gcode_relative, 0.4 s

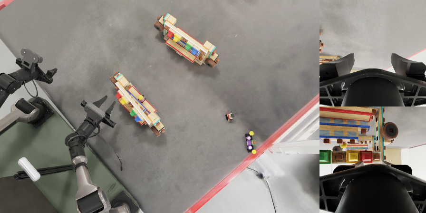R 289 66 199, 89 23 -39, -24 97 2, 35. L 193 355 214, 59 17 -79, -27 96 0, 84. Camera 304 -226 1498, 10 10 -99, 74 -68 0

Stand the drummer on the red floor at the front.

T1 G91 G1 X42.1 Y-3.2 Z49.5 A2.9 B-5.3 C-7.3 S36.0
T2 G91 G1 X0.0 Y0.0 Z0.0 A0.0 B0.0 C0.0 S83.6
